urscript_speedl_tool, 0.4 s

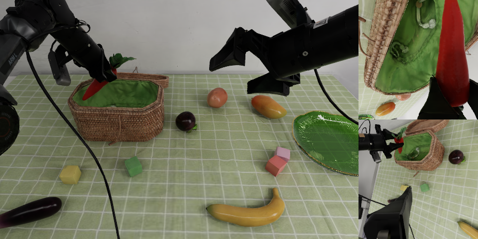R 104 206 342, -62 64 46, 77 59 22, 99. L -190 316 532, 24 85 46, -42 -34 84, 37. Camera 506, 1 68 74, 100 -1 0

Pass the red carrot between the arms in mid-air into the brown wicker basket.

speedl(in_tool([0.000, 0.000, 0.000, 0.00, 0.00, 0.00]), a=5) # right
rq_move(0) # right
speedl(in_tool([0.029, -0.032, 0.091, 0.15, 0.09, -0.01]), a=5) # left
rq_move(255) # left
